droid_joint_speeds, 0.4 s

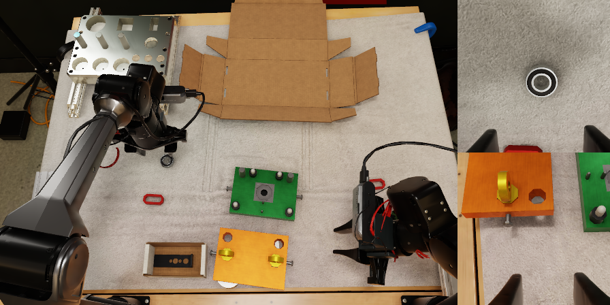R joints 28 47 -25 47 -32 -47, 128 -124 117, 8 64 -77, 99 -13 -1, 32. L joints -9 96 -69 68 -1 -10, 325 233 96, 1 2 -100, -1 -100 -2, 52. Camera 11 33 853, 37 6 -93, 0 -100 -7

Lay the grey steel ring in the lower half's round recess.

[0.00, 0.00, 0.00, 0.00, 0.00, 0.00, 0.68, 0.01, 0.08, 0.09, -0.17, 0.00, 0.02, 0.48]
